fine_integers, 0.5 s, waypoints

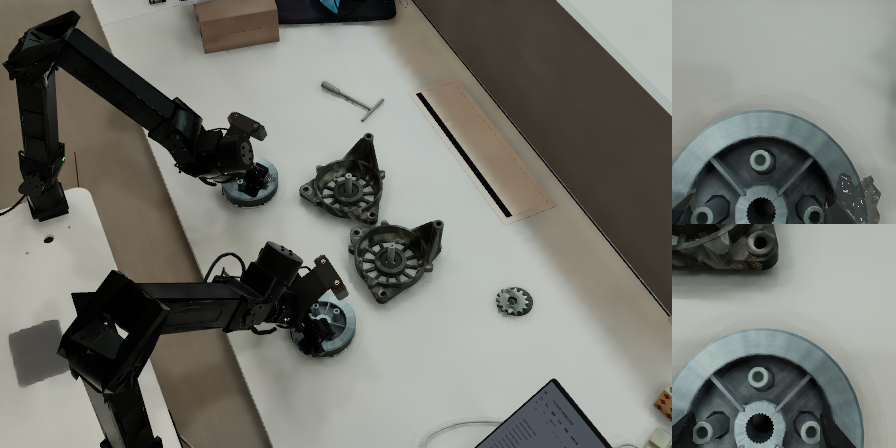R 361 -165 42, 63 4 -77, 5 -100 -1, 63. L 365 188 44, 55 33 -77, 51 -86 0, 63. Camera 96 -806 1182, 26 56 -79, 91 -42 0
36062,-16499,4236,-29290,-710,-10491,6271,36518,18752,4356,-26905,-7440,-9804,6255

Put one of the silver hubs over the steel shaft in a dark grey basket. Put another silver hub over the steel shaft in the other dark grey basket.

40684,-14432,11257,-27085,-7151,-9819,2223,41454,15794,11502,-29327,-773,-10755,2112
